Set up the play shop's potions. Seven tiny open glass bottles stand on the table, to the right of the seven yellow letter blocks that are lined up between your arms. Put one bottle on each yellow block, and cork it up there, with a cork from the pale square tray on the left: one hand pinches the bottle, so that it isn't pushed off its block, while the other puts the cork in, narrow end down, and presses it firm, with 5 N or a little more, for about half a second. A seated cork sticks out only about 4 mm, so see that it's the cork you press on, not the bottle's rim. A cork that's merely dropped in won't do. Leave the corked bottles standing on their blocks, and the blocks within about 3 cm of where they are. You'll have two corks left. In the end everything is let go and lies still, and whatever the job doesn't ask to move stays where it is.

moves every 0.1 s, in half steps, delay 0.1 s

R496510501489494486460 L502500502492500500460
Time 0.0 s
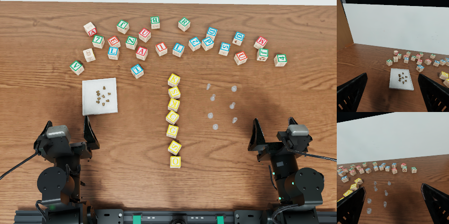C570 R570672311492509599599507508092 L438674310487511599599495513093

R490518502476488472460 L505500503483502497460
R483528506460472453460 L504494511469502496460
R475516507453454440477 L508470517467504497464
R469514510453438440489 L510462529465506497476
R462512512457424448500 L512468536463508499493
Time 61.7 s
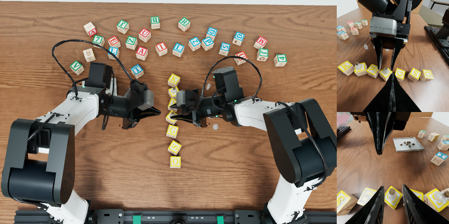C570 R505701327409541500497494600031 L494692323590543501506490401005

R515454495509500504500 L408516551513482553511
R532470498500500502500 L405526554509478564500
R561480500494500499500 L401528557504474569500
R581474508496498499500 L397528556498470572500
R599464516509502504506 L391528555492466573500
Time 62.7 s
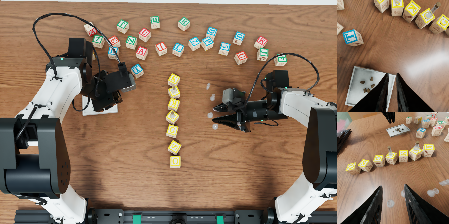C570 R543701324411545510517511598037 L463703337535593508535495407016

R627508492527522501500 L386534544474462564500
R618524496524520499500 L392530540478464562500
R564540503520512498500 L419528523486474544500
R517544511518504498500 L442530508494480530500
R484536509512498500500 L459526498496486519500
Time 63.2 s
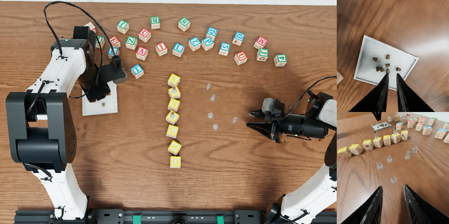C570 R564707324415544529532500595037 L450709342507600499550496413016

R471530500 L467532490497488513500
R471518498495500507500 L472534485494490511500
R475512499493502507500 L474532483494490509500
R483504497493502507500 L476522491494492509500
R487500497495502507500 L476516493494492509500
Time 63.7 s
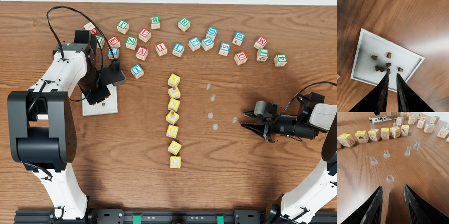C570 R561712324415544528531499595037 L449712341505600499551497414016

R489496496497500507500 L476514495496492509500
R489496496497500507500 L476514495496492509500
R491496498 L476514493496492509500
R491496498 L478514494495492507500
R493496497 L485512495495494505500
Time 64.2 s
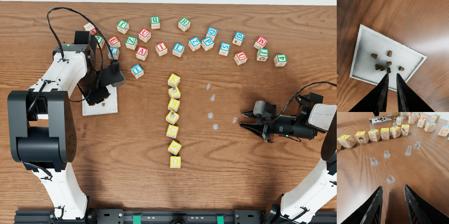C570 R560712324414544528531500595037 L447713340502600498553497415016

R493496497 L491506498
R496498499
hold
hold
hold
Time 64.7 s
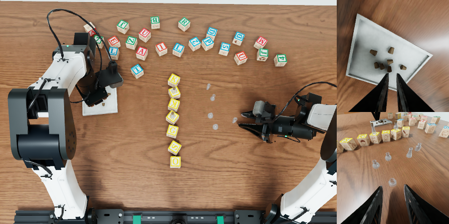C570 R559712324414542528531501595037 L446714340500600497554497416016

hold
L500496502
L500496502
L501496504
L501496504
L501496506
L501496504
L501498504
L501496506
L501496504
L501498504
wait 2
L502492500500488500500
L500484500500476502500
L500484502498450502500
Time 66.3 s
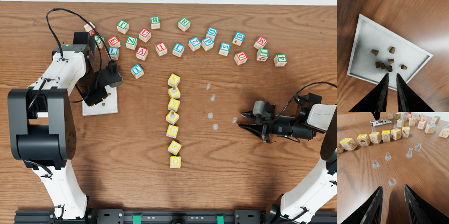C570 R559712324414542528531501595037 L446714340500600497557497418016

L501488504499430504500
L499492506499414506500
L500498502497406507500
L500504500495404505500
L500506500493402506500
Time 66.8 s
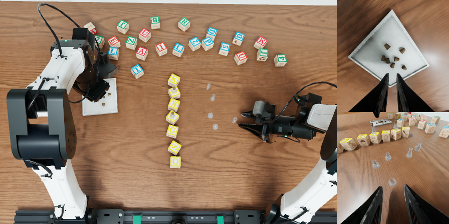C570 R559712324414542528531501595037 L445711341501600496588497453016

L500506500493402504500
L500504502493400504500
L500504502495400503500
L500506502494398501500
L502506500494398499500
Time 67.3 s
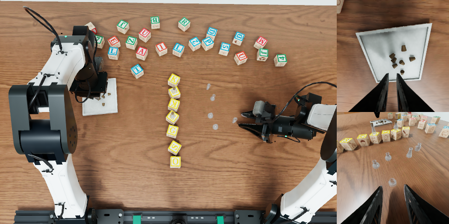C570 R559712324414542528531501595037 L445711340502600492599499510016

L502506500493398497500
L504504499493400497500
L504504499493400497500
L504504499493400495500
L504504499493400495500
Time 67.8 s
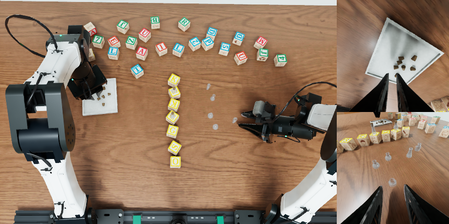C570 R559712324414542528531501595037 L445711340508599492576499565016

L504506499493400493500
L505506497493400493500
L505506497494398493500
L506506491493398493500
L505502487494398491500
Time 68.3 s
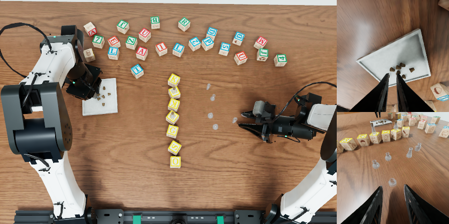C570 R559712324414542528531501595037 L445713341514599496526500597016

L506494489496400493500
L504486489498400492500
L504484491501400494500
L504492489501410494500
L505498485499422494500
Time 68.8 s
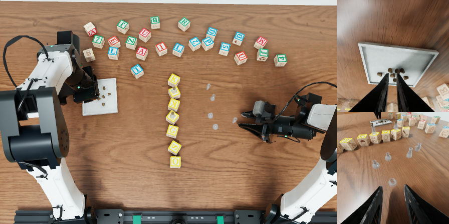C570 R559712324414542528531501595037 L446713342516598507468499595016

L504504481497446495500
L504504481497468496500
L503500485500482498500
L503496487500490498500
L502492489502494500500
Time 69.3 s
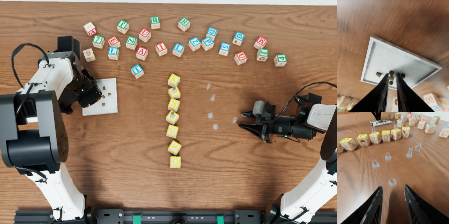C570 R559712324414542528531501595037 L446715341516598509448501585016

L502492489
L502492489
L502492489
L502494491
L501496496
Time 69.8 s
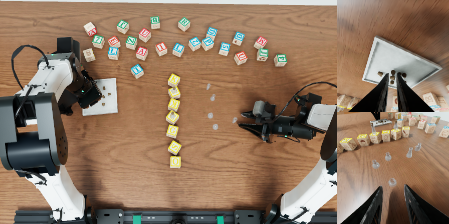C570 R559712324414542528531501595037 L446714340516598510447500585016

hold
hold
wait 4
R496508501 L498504498
R492516500 L498506498498502500500
R491514498 L498506498
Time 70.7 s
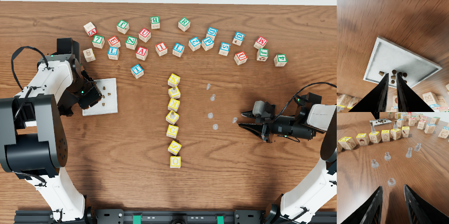C570 R559712325414542529530498595037 L446714339516598510446500584016

R489516496494502501500 L496510499
R487518498494502501500 L496514499
R487516497491502504500 L498516498
R487514497489502504500 L497518496
R485514499491502504500 L497522496
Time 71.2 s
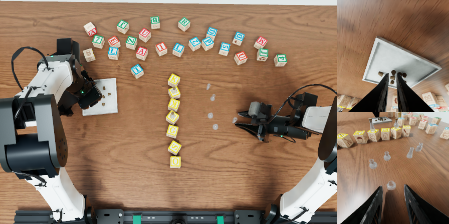C570 R557714325414543529530497595037 L446714339516598511446499584016

R485514497491502504500 L497522496
R487512495491502504500 L497522496
R493510495491502504500 L497522495
R495508495491502504500 L497522495
R497508496493502504500 L499522494
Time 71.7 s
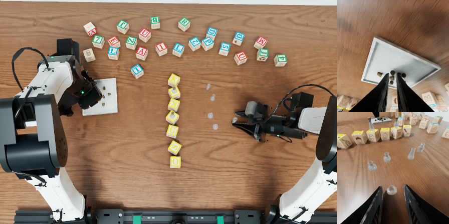C570 R555715326414543529531498595037 L446714340516598512446499584016

R497508496495500503500 L499522494
R497508496495500503500 L499522494
R497508496 L499516494
R497504496 L498508498
R500500498
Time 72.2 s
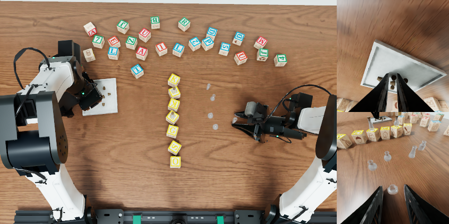C570 R555716325414543528531500595037 L446717339516598509446501584016

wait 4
R501498504
R501498504
R501498504
R501496504
R501496504
R501498504
R501498504
R501498504
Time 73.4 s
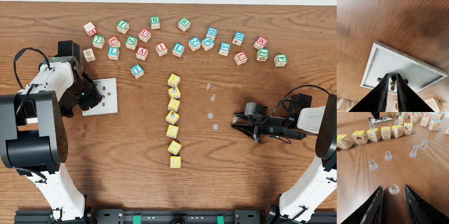C570 R555716325414542528531501595037 L446717339516598509447501585016

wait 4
R502500500
R504500499
hold
hold
hold
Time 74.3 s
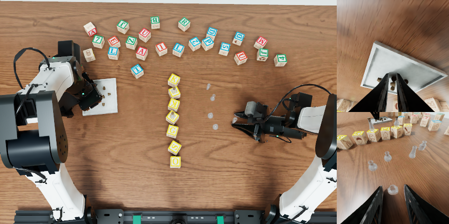C570 R555716325414542528531501595037 L446717339516598509447501585016

hold
R500502498500500500473 L500504500
R500500500500500500473 L502510498498500498500
R500500498500500500488 L502510498498500498490
L502510498498500498490
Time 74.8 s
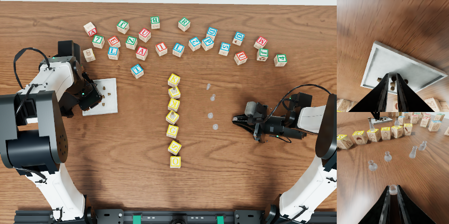C570 R555716325414542528530500595014 L446717340516598510447501585010

L503510493
L502508491
R500500498500500500506 L502510491
L504510491
R500494498 L502508491
R500490498 L502508491
R500478500 L503498493498500500500
R500468502 L503486495500500500500
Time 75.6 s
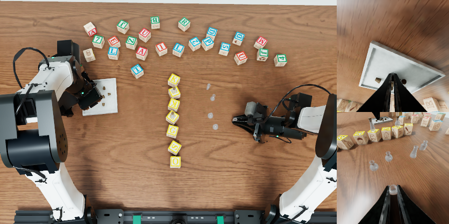C570 R555716324413542526530503595014 L446717340516598510447501585007

R504468507505500497500 L503480495
R504474511507500496500 L502474500
R504482511507500496500 L502470500
R504486511507500496500 L501468506
R504486511507500496500 L500468512506500501500
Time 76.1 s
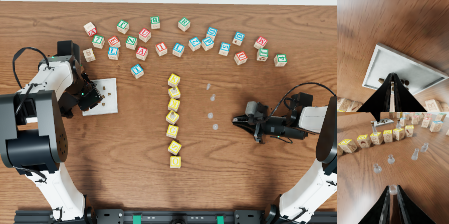C570 R554713324413542526530504595014 L446717338517598507447503584007

R504486511507500496500 L501468514509500502500
R504488509507500496500 L501470514509500502500
R503492505 L500470512508500500500
L500470512508500500500
L500472512509500502500
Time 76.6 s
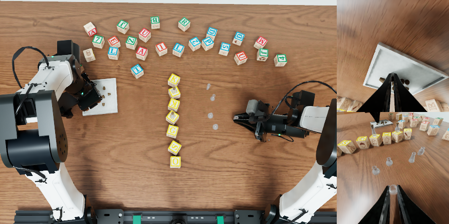C570 R555711325413542527530500595014 L446717338517598506447504584007

L500474512509500502500
L500480510506500501500
L501490506
hold
hold
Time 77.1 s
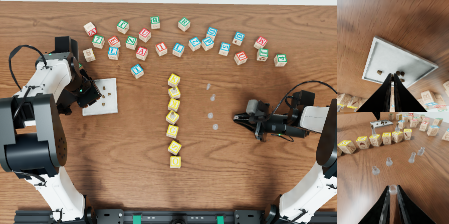C570 R555711325413542527530500595014 L446713340516598510447500585007

hold
R502498500 L502484498497502505500
R500492500 L501466496495502507500
R500482502 L509450494493526518500
R500474502 L518444490493550528500
R494470499 L527460484497576535500
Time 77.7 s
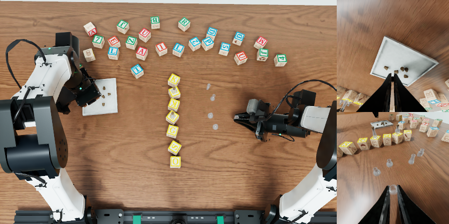C570 R555709325414542527530500595014 L448706337512599502454504589007

R489470494500498500500 L529478480497590537500
R474476485498494500500 L525490472500598539500
R465486479494492501500 L523494471502602540500
R453496471492490502500 L521496465505604542500
R449504461490488502500 L520504459505604544500
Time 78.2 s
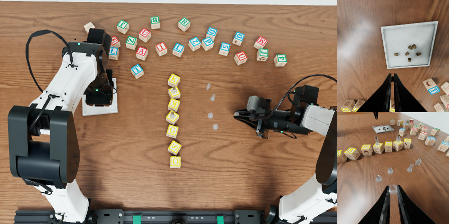C570 R551702324413542526527495596014 L457701332492600503513498599007

R446512456488490502500 L520508459509602543500
R446512456488490502500 L518506458511602543500
R446512454486490503500 L518504458515602542500
R448512456486490503500 L518504460519602541500
R450514455486490501500 L518504460520602539500
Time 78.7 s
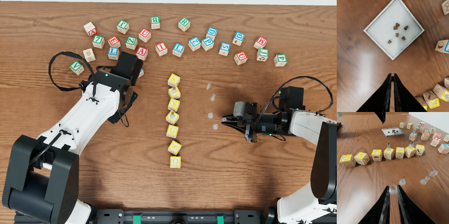C570 R541702319411542519518494598014 L466699327482594529572492569007

R450514453486490501500 L520506457522600536500
R450512453486490501500 L522508457523600534500
R450514453484492501500 L524510456525602532500
R452514455484492499500 L528514456526602527500
R454516452484492499500 L533518452525604523500
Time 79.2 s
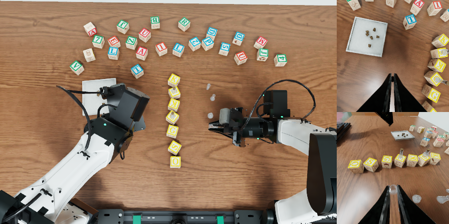C570 R531702314410541511510494599014 L473696322499580560599492512007

R454516454484492499500 L543522448524606518500
R454516452484492499500 L548524447523608512500
R456516454483492497500 L554524446523610503500
R456516454483492497500 L554524444522612500500
R461516457485492497500 L561522439521616492500
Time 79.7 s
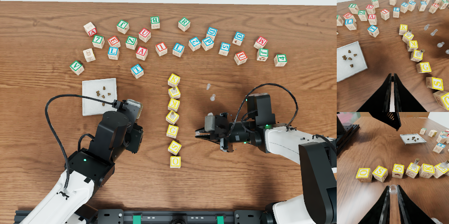C570 R521702308409541504501494600014 L480695316537566565587498451007

R463518459485494497500 L568518435522618485500
R470520463485496497500 L571514430520620476500
R473520467485498497500 L572514424516620470500
R480522471485500495500 L577504425515616464500
R485526475485500495500 L579482437518610460500
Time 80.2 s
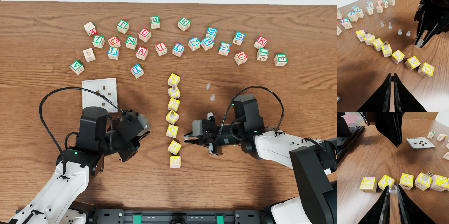C570 R514701305409540499496494600014 L491699307578556528538493408007

R489526478485502495500 L572476461521580463500
R493528477485502495500 L561482477520552469500
R497532476484502493500 L547490480512528479500
R497532476485502495500 L536500485503516487500
R500532478485502495500 L520504486496508493500
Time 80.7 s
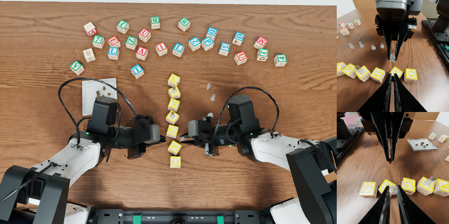C570 R512701305408540500497493600014 L502696304590542507506504400007

R501532477485500495500 L509514482489506496500
R503530477484500493500 L505514483487504497500
R501530477487500495500 L505514483489504496500
R502526479487500495500 L505512483489504496500
R502522481489500496500 L503514483489504496500
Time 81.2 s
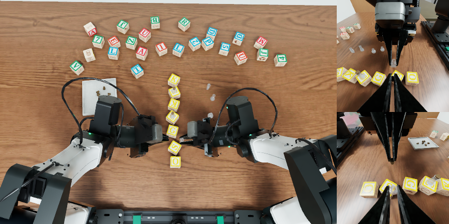C570 R512703303409541498497497600014 L503696304591542505505502400007

R502514489493500497500 L503512485491504496500
R501508494 L502508487493504497500
R499504496 L500506488
L498504492
L499504494
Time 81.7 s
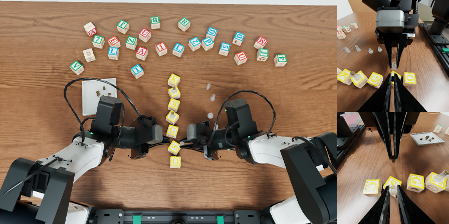C570 R512705302410543497497501600014 L504697303592540502503499400007

L499504496
hold
hold
hold
hold
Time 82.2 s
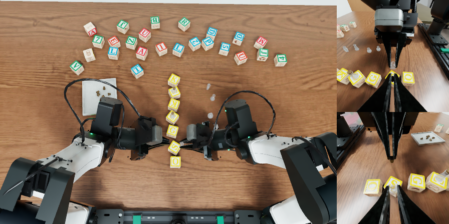C570 R512705302410543497497501600014 L504697302592540502503498400007

hold
R492502500 L500504502
R484504499 L500506502
R485506497 L500504502
R487508498 L503502504
R488508500 L503502505
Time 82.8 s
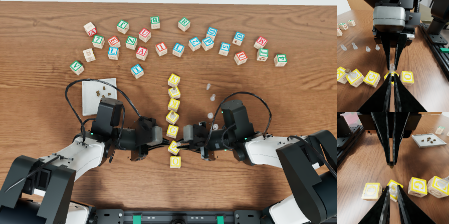C570 R509705302409542497496499600014 L504698302591540501503496400007

R488506500 L503504504
R492508500 L501506504
R492510502 L503506505
R496512501 L503506505
R500512500 L503506505
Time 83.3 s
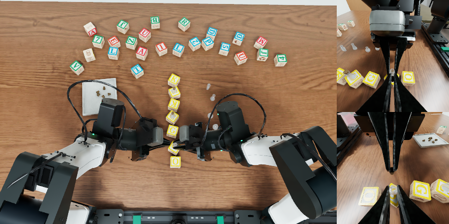C570 R507707302409542497496500600014 L504699302592540501502498400007

R502508500 L501506506
R500506502 L501506506
L501504506
L501502506
L499502506
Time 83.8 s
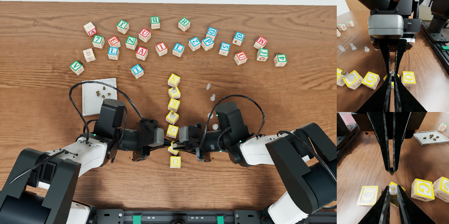C570 R507708301409542497497501600014 L505700302592540500501498400007

L499502506
L499502506
L499502506
L499502504
hold
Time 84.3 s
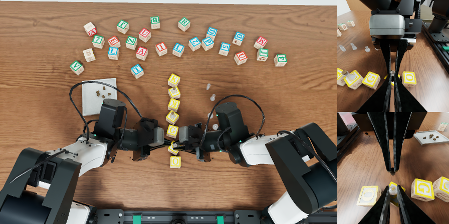C570 R507708302410542497497501600014 L505700302592540501502498400007

hold
hold
hold
hold
L506500499
R500500500 L512500500
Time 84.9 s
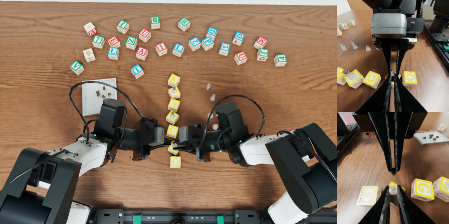C570 R507708302410542497497501600014 L505700303592540502503499400007

L516502497
L516504497
L516506497
L510504498
L506504499
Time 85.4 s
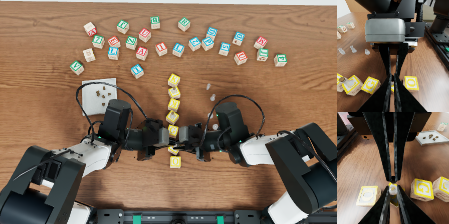C570 R507708302410543497497500600014 L508700302592540502502499400007

L506504499
L504502499
hold
hold
hold
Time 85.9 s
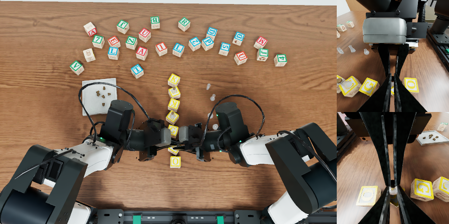C570 R507708302410543497497500600014 L509700302592540502503499400007

L502504500502500502500
L502508498504502501500
L502510498
L500510498500502502500
L500508498
